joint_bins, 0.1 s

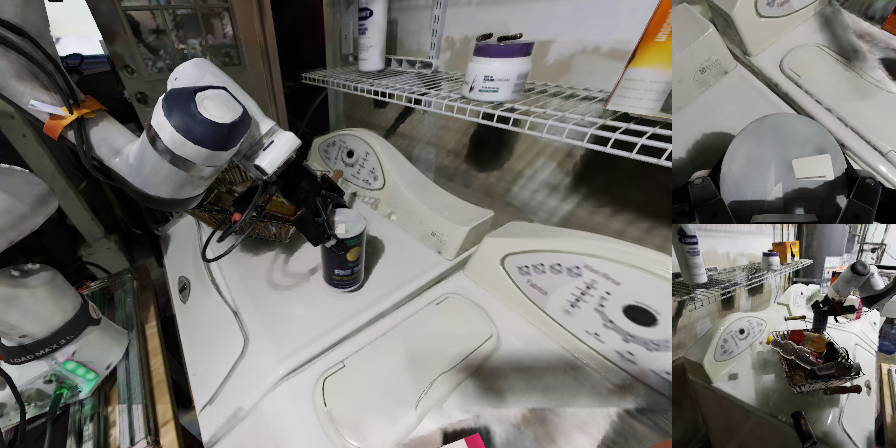R joints -41 -9 13 -146 -75 168 92, 500 -233 127, 44 -50 -75, -74 -67 1, 85. Camera 277 -535 440, 43 67 -61, 82 -57 -4

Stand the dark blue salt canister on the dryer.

128 129 128 128 126 128 130 128
